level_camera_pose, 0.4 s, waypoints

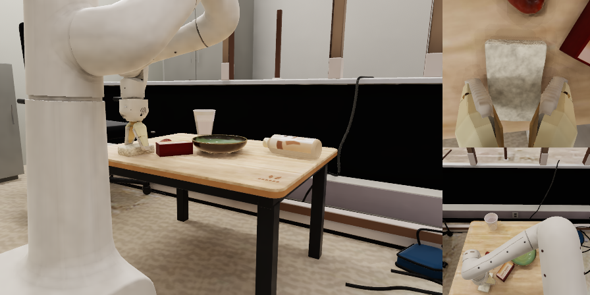R -300 197 1086, 0 100 0, 76 0 -65, 87. Camera 225, 0 18 98, 100 0 0
R425549522500600500576500435087

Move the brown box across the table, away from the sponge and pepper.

R430535522500600500569500428095
